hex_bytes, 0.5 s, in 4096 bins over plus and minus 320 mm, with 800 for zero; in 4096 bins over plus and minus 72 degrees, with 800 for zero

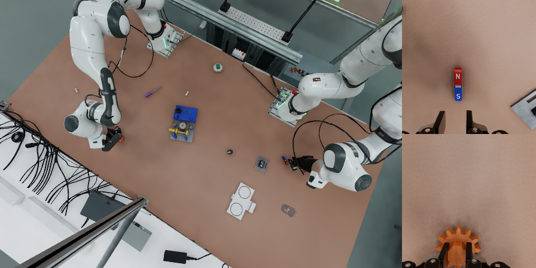R -543 947 160, 2 100 -1, -64 0 -77, 22. L 534 886 17, -11 97 23, -91 0 -42, 27. Camera 971, 0 98 19, 100 1 0

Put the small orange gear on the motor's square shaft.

8017FD7FF800800800FFB800800800800800800B2C
